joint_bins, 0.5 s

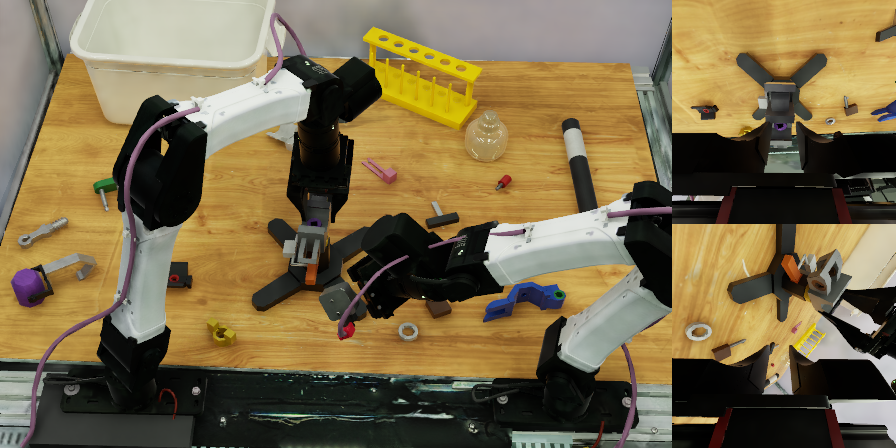R joints 73 70 34 -13 24 -69, 178 -50 113, 56 46 -69, 49 48 72, 27. L joints -44 109 95 -68 -6 -39, 258 49 134, 17 -1 -99, -7 -100 0, 37. Camera -668 0 1199, 64 2 -77, 3 -100 0

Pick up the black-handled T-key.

128 128 128 128 128 128 78 128 128 128 127 127 128 107
